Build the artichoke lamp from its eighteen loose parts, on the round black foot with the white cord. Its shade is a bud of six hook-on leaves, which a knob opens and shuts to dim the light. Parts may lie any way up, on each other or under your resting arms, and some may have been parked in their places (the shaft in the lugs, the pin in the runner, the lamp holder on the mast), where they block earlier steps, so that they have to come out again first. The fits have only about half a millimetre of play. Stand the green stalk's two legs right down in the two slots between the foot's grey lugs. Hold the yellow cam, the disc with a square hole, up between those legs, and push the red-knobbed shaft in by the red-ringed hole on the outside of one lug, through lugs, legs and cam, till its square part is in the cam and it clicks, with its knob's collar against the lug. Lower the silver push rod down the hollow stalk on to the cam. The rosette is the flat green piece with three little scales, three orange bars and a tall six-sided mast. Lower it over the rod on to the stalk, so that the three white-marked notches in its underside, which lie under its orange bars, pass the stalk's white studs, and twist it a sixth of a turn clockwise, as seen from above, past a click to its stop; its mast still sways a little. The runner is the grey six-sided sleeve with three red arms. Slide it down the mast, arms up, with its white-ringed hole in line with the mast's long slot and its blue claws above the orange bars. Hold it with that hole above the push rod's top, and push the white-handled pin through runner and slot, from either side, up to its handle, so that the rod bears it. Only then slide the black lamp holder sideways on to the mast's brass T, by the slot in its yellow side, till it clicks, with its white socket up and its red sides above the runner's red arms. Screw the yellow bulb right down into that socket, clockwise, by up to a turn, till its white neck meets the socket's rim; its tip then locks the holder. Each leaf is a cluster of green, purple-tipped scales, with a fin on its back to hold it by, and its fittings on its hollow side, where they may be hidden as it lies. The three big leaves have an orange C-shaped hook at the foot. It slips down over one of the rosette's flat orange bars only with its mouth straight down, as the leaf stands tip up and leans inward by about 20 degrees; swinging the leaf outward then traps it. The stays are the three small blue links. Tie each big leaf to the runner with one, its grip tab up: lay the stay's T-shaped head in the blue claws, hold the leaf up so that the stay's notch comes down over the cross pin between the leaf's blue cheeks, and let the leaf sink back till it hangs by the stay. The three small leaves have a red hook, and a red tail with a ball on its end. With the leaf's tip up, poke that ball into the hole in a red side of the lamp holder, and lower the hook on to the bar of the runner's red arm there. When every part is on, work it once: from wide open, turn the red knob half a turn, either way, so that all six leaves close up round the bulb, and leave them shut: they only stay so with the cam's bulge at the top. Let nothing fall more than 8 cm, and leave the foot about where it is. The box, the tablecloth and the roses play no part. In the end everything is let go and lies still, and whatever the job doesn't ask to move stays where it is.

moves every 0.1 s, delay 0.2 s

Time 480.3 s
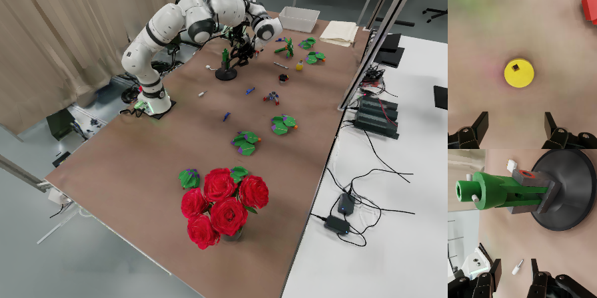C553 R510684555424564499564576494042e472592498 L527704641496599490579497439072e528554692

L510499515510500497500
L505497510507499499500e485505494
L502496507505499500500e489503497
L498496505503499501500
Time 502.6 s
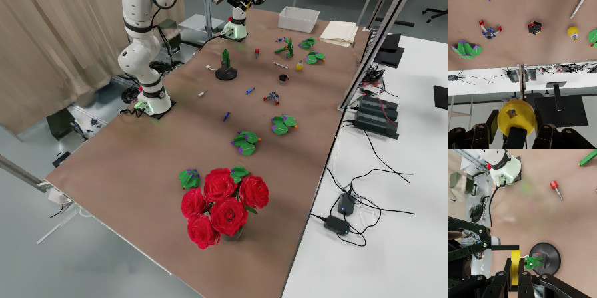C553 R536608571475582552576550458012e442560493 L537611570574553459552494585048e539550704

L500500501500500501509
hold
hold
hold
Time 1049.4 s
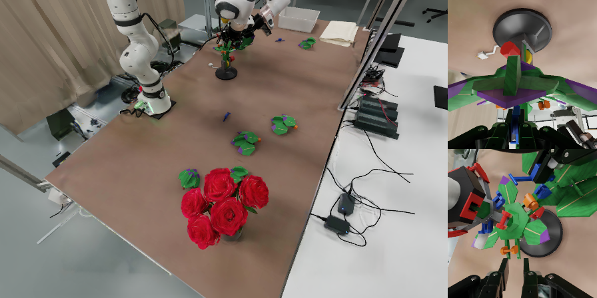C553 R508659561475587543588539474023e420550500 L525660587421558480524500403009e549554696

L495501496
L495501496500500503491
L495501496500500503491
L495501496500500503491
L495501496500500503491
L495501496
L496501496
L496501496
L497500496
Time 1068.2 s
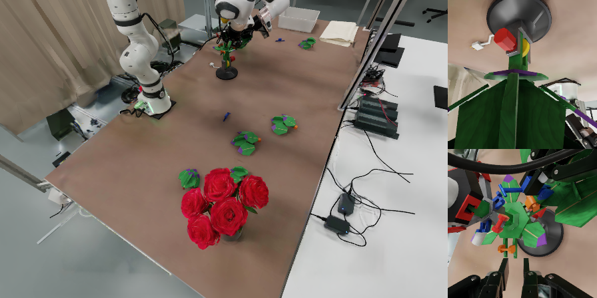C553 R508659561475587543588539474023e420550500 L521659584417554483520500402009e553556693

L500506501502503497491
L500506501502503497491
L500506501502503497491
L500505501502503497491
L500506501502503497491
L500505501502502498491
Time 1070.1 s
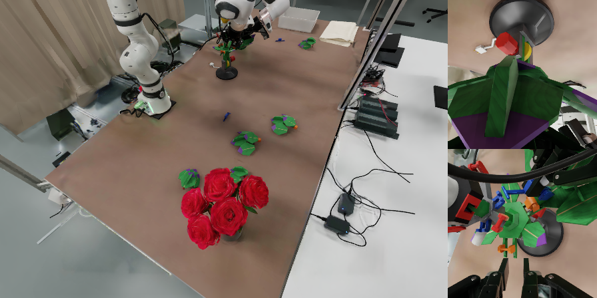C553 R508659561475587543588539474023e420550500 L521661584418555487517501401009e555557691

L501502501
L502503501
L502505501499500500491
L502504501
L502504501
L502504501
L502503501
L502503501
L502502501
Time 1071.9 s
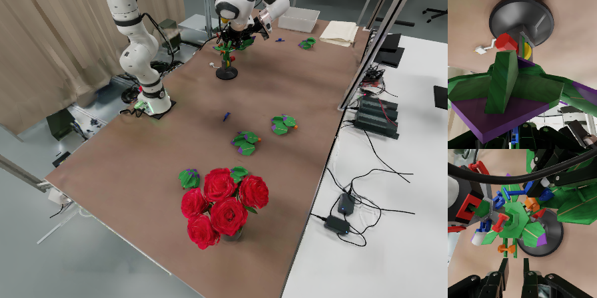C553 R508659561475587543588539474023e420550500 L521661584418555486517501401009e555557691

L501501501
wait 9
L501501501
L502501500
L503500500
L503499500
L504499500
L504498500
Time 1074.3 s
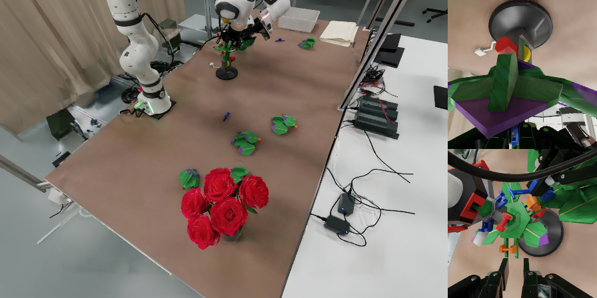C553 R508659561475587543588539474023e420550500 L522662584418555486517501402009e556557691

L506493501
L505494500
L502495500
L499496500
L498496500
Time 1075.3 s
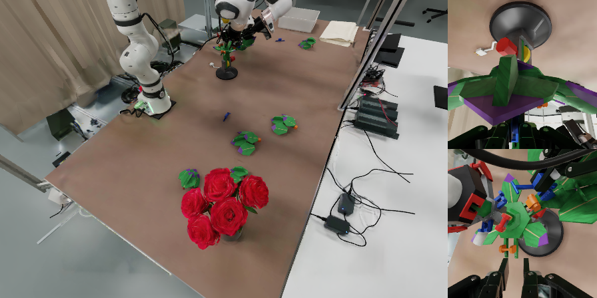C553 R508659561475587543588539474023e420550500 L524661584418555486517500401009e556557691

L498499500
hold
hold
hold
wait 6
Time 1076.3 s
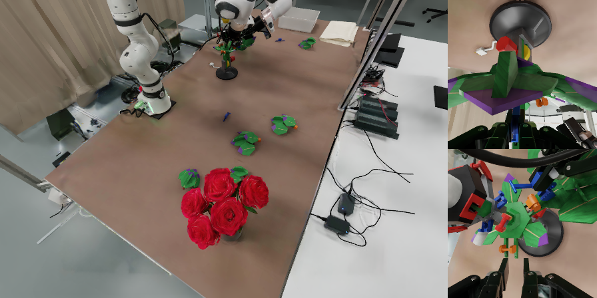C553 R508659561475587543588539474023e420550500 L524660585418555486516500401009e555557692

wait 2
L507496499501501498491
L512491498501502495491
L526477497502503490491
L536465497503504486491
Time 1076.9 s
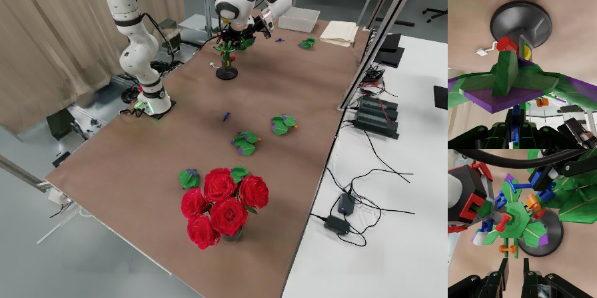C553 R508659561475587543588539474023e420550500 L525660584419558488515500401009e554556692

L550450499505503481491
L558440502505502477491
L569446503506499473491
L576457504506497471491
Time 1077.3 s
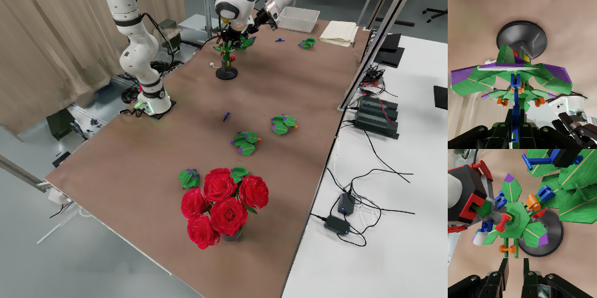C553 R508659561475587543588539474023e420550500 L537648584430571494511502401009e552555695

L574495500505495474491
L570529495504495478491
L558563491503497484491
L548583486502499488491
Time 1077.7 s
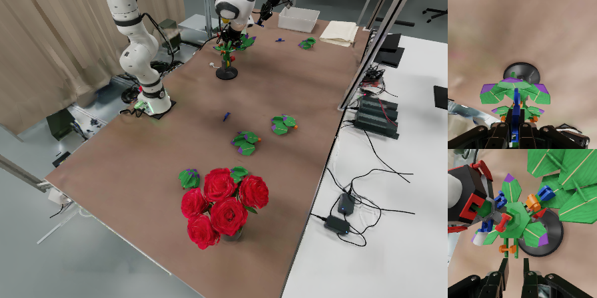C553 R508659561475587543588539474023e420550500 L560639586457590496516503401009e549553697

L538595486501501490491
L533599488501502490491
L530596493501503489491
L528591496501505488491e521523468
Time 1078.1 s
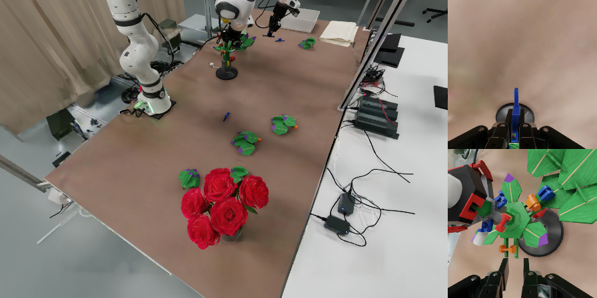C553 R508659561475587543588539474023e420550500 L577666583474596497516502401009e556557691

L524582500501506488491e516522470
L521576502501507488491
L516567503500507489491
L513561505500507490491
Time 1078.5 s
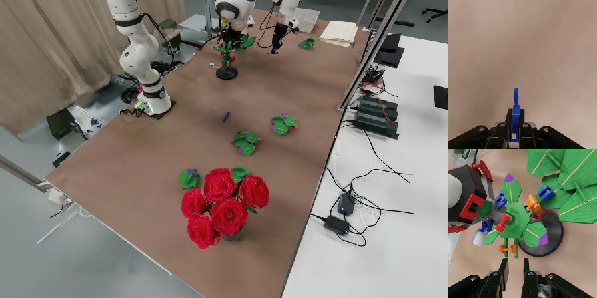C553 R508659561475587543588539474023e420550500 L585689583487599500511501401009e561563684

L509553505500506493491
L506547505500505495491
L502538503500503497491
L500532502
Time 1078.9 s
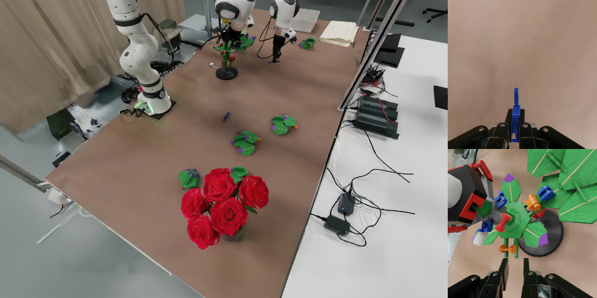C553 R508659561475587543588539474023e420550500 L589702585495600500505500400009e564567679

L498523501
L498517501
L498513501
L499512501
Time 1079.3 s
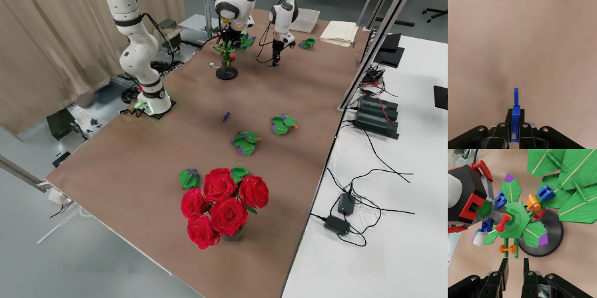C553 R508659561475587543588539474023e420550500 L589706585496600500504500400009e565569677

L498511501
L498509501
L499506501
L499504501
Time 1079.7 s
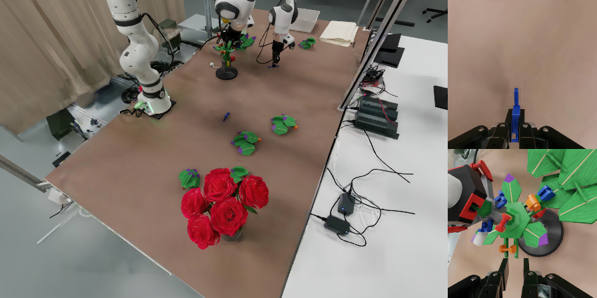C553 R508659561475587543588539474023e420550500 L589708585496600500504500400009e565570676

L499503501
L499503501
L499503501
L499503501
L500502500
hold
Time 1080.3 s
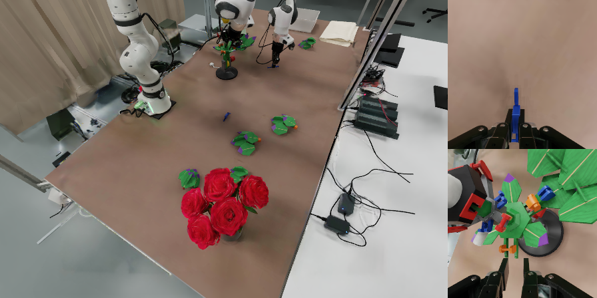C553 R508659561475587543588539474023e420550500 L588709585496600500504500400009e565570676

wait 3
L500505500500501501491
L500510500500501502491
L500510500
L501512499500501503491
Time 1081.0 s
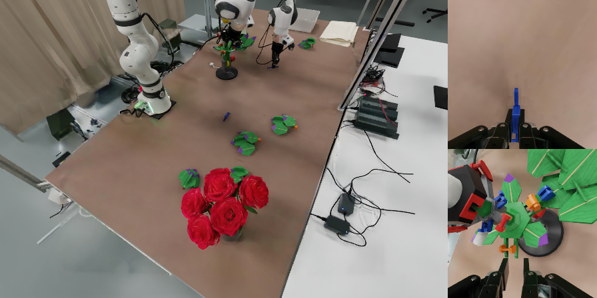C553 R508659561475587543588539474023e420550500 L588710585496600500504501400009e566571676

L501511498499501503491
L502510497499501503491
L502508497499502503491
L503506497499502503491
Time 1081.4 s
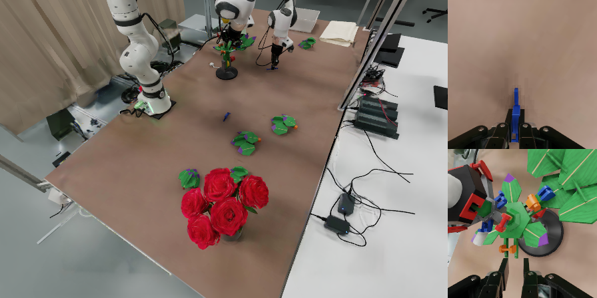C553 R508659561475587543588539474023e420550500 L588714586495600501504501400009e567572674

L503505496499502503491
L503505496499502502491
L503506495499502502491
L502504495
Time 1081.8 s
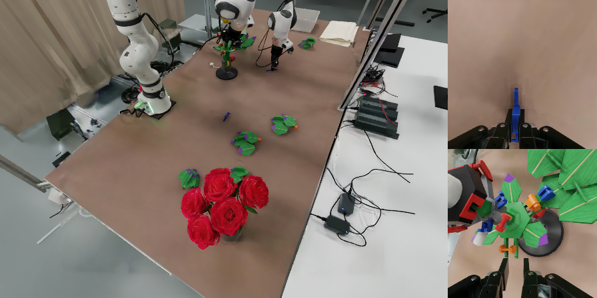C553 R508659561475587543588539474023e420550500 L588716586494600501504501400009e568573674

L503503495
L503501496
L503501496
L503501496
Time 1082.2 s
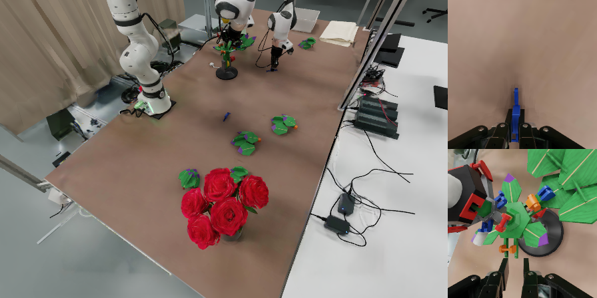C553 R508659561475587543588539474023e420550500 L588717586494600500504501400009e568574674

L503501496
L503501496
L503501497
L501501498
hold
L497501500
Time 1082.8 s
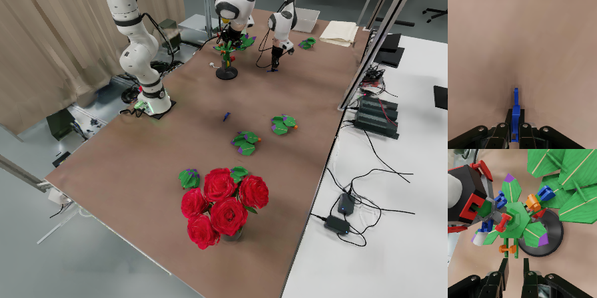C553 R508659561475587543588539474023e420550500 L589717585494600500502500400009e568574673

L496501500
L496501500
L496501500
L496501500
L496501501
L496501501
L497501500
L499501500500500500491
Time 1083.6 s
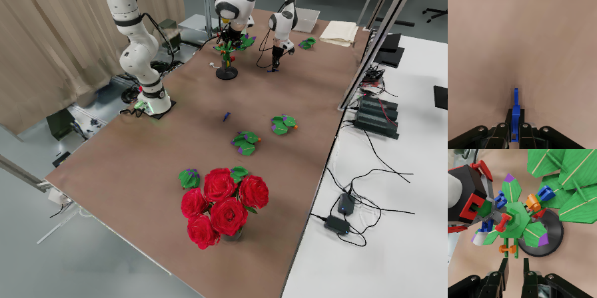C553 R508659561475587543588539474023e420550500 L589717585494600500502500400009e569574673

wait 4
L499501500500500500515
L499501500500500500515
L499501500500500500515
L500499499500500500505
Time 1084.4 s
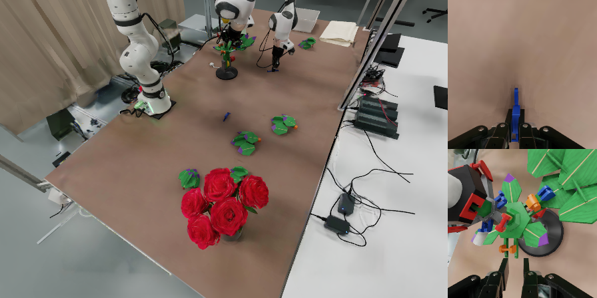C553 R508659561475587543588539474023e420550500 L589717585494600500502500400019e569574673

L500497498
L500497499
L500497499
L500497499
L500497499
L500497499
L500497499
L500497499
L500497499
L500498500
L500498500
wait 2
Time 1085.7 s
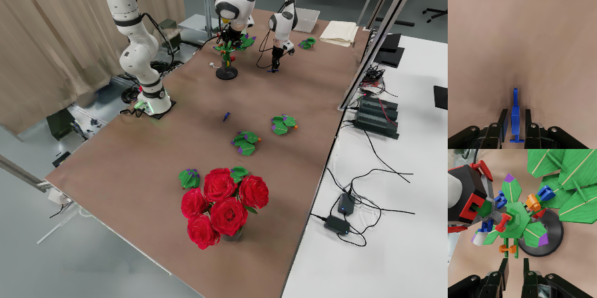C553 R508659561475587543588539474023e420550500 L589717584494600499502499400024e568574674

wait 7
L500491501
L501484501
L501468503501500498500
L501455506502500497500
L498450509504500491500
L496451511505500486500
L494463512505498482500
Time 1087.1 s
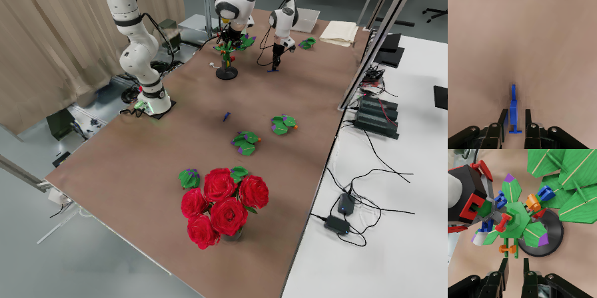C553 R508659561475587543588539474023e420550500 L590706584497600501501501400024e564570676

L494476513504497481500
L496492512502497482508
L499504511501497484508
L502511509500498486507
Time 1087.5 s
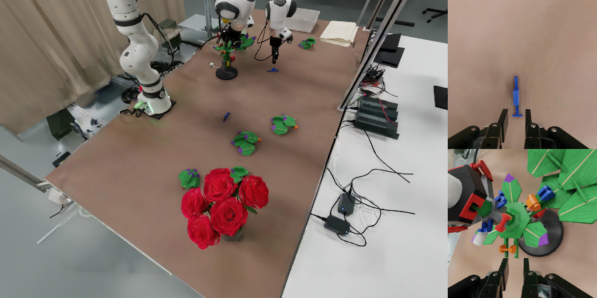C553 R508659561475587543588539474023e420550500 L586698584512599503501503400024e558565678

L504513506498498487500
L504512504497499489500
L503511502497499491500
L503509501497499493500
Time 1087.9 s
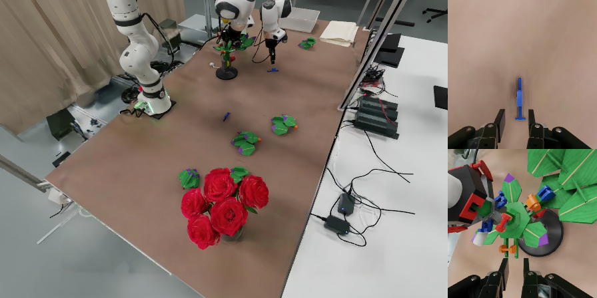C553 R508659561475587543588539474023e420550500 L586700585524597504502503400032e554564677

L503508501497499494500
L504507501498499496500
L504507502498499497500
L504506502
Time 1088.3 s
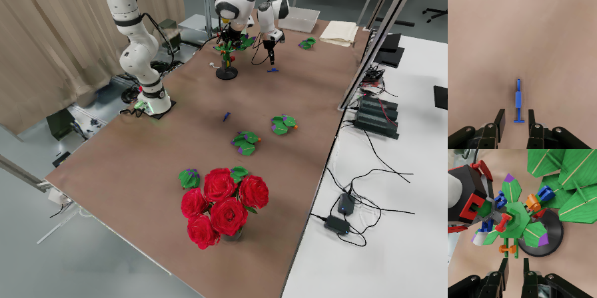C553 R508659561475587543588539474023e420550500 L585701585529596502502502400032e553565676

L505506502
L504506502
L504506502
L503506502
L503506502
L502505502
L502504501
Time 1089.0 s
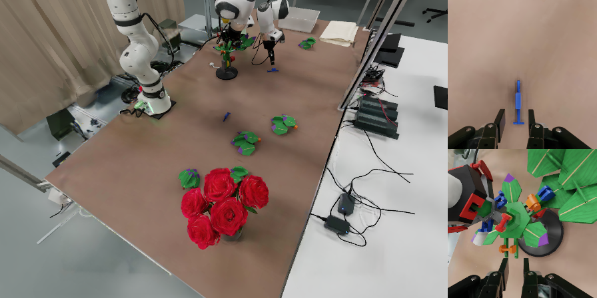C553 R508659561475587543588539474023e420550500 L586701585530596502503501400032e553565676

L502503501
L502503501
L501503501
hold
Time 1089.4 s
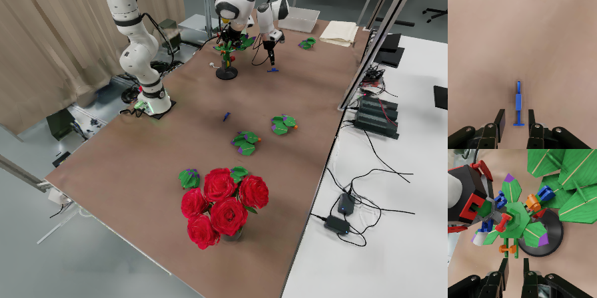C553 R508659561475587543588539474023e420550500 L586702585530595501503500400032e553565676

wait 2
L503509500
L506517500
L507523500
L508525500500501501500
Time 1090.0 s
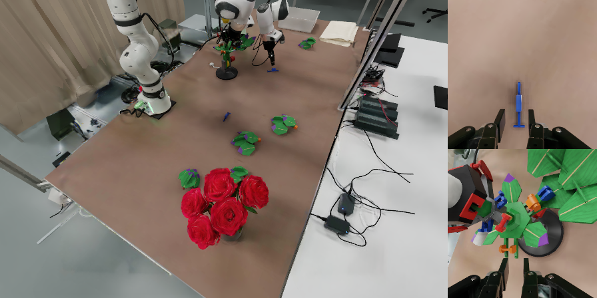C553 R508659561475587543588539474023e420550500 L587703585531595501503500400032e553566675

L506520498
L506516497
L506511496
L507509494
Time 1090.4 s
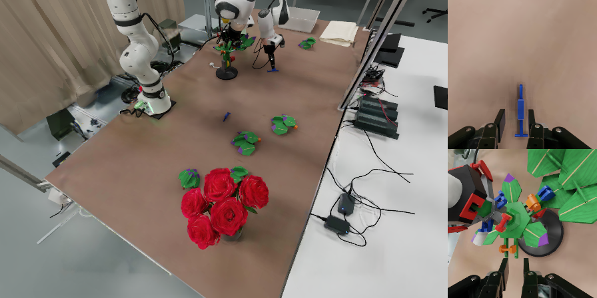C553 R508659561475587543588539474023e420550500 L588711587530595501502500400032e555568672

L506505494
L506506493
L506507493
L506508493
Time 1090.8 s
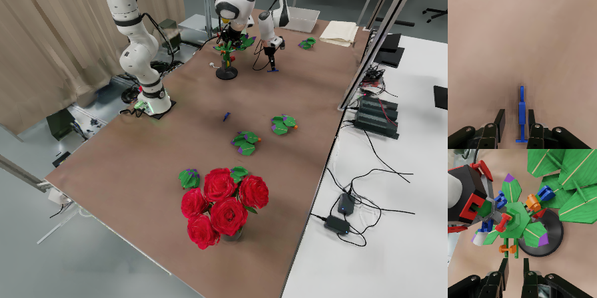C553 R508659561475587543588539474023e420550500 L589713587530595501502500400032e556569671

L506508494
L505506494
L504504493
L504501493
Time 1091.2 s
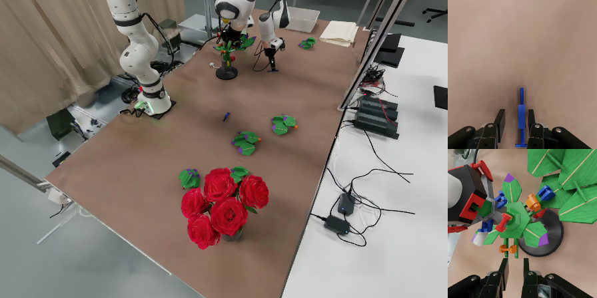C553 R508659561475587543588539474023e420550500 L590715587530595501502500400032e556570670

L504500493
L504499494
L503500494
L503500494
L503500494
L503500494
L503500494
L503500495
L502501497
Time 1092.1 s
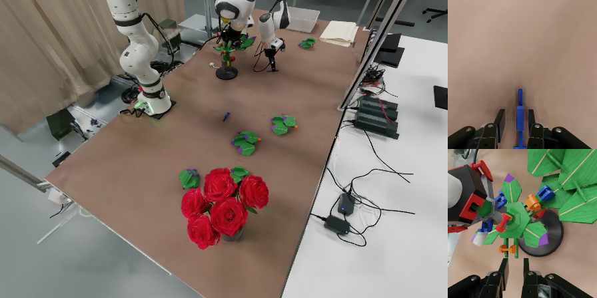C553 R508659561475587543588539474023e420550500 L590715586530595501502500400032e556571670

hold
hold
hold
L501499502
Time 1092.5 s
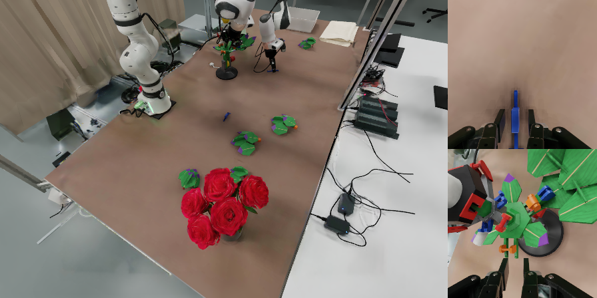C553 R508659561475587543588539474023e420550500 L591716585530595500502500400032e557572669

L501498502
L500498502
L500498502
L500498502
L500498502
L500498502
L500498502
L500498501
L500498501
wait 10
L499500501500500500468
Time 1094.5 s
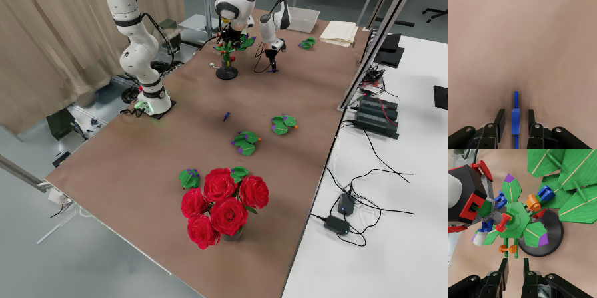C553 R508659561475587543588539474023e420550500 L591716585530595501502500400032e557572669

L499500501500500500468
L499501501500500500470
L499501501500500500488
L499501501500500500491
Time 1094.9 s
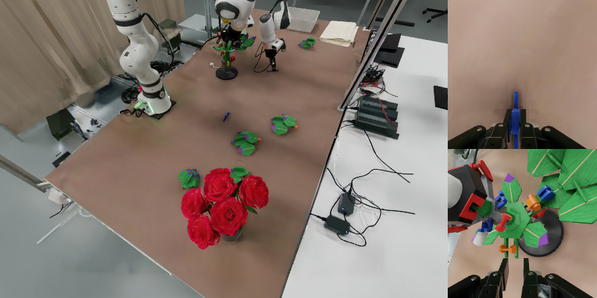C553 R508659561475587543588539474023e420550500 L591715585530595501502500400009e557572669

L499501501500500500491
L499501501500500500491
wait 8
R501498499 L500492501
R501497498 L500484501
R503494496 L504468503501496502491
R504491494 L507453504503492505491
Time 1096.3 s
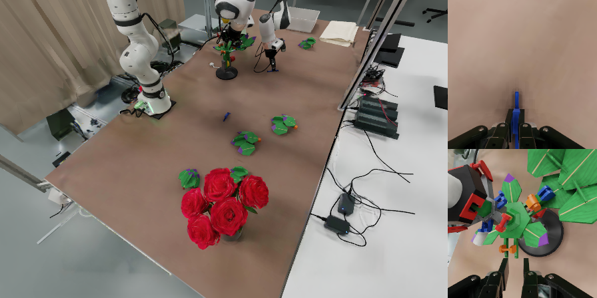C553 R508659561475587543588539474023e420550500 L591715585531595501502500400009e556571670

R505487491 L503441506505486513491
R506483489 L499436504505483520491
R506480488 L484433497503484528491
R507478487 L470434490500487533491
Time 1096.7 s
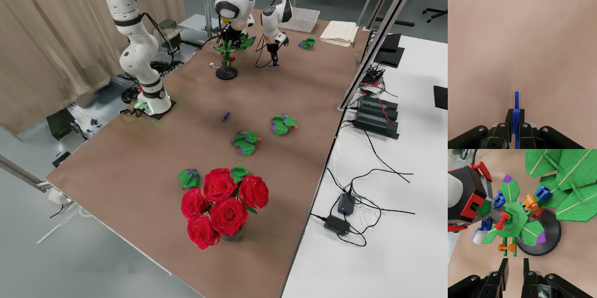C553 R509657559476587543589538473023e419550500 L591701588522597510516506402009e556566675

R507479487 L455435480496492536491
R507480487 L446434472492495537491
R506482487 L441433467489499536491
R505484487 L440431465486502535491
